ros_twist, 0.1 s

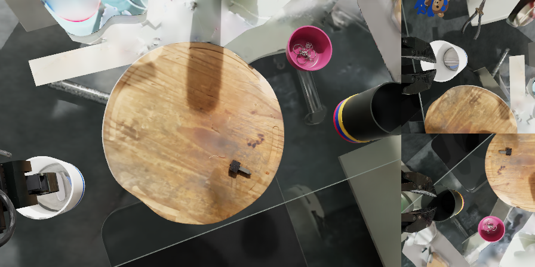R 191 -341 223, 0 0 -100, 78 -63 0, 21. L 250 282 197, -1 -12 -99, -11 -99 12, 14. Camera 203 141 867, 7 -18 -98, -32 -94 15

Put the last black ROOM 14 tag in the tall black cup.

finished: true
